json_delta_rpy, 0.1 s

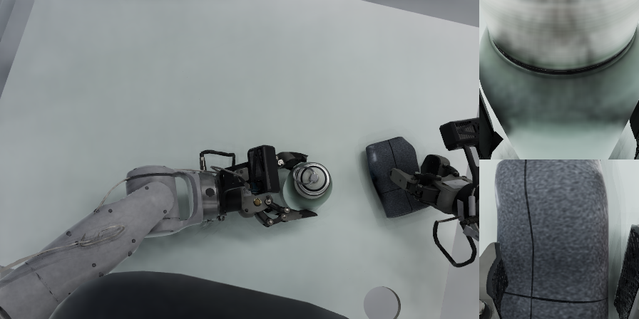R 440 -225 34, 37 63 -68, 44 -76 -47, 65. L 369 -68 50, 37 -91 -17, -93 -38 0, 77. Camera 196 -2 990, 20 5 -98, 25 -97 0

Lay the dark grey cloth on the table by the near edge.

{"right": {"position": {"x": 1.0, "y": -1.7, "z": -1.4}, "grip": 0.42}, "left": {"grip": 0.33}}
